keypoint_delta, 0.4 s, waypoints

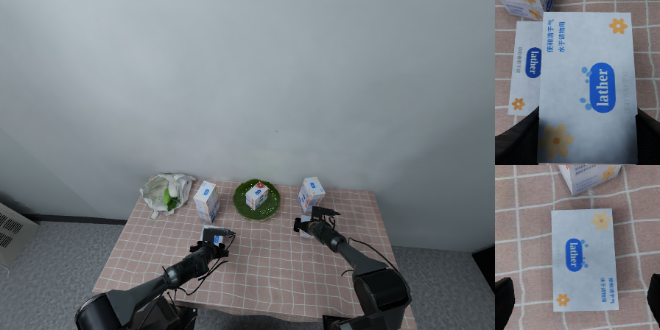R 283 884 389, 8 89 45, 98 2 -21, 99. L -134 853 291, 5 86 51, 99 1 -12, 56. Camera 962, 0 76 65, 100 -1 0

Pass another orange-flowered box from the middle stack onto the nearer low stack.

R502509498499506496509499496 L497497501462496509543498499
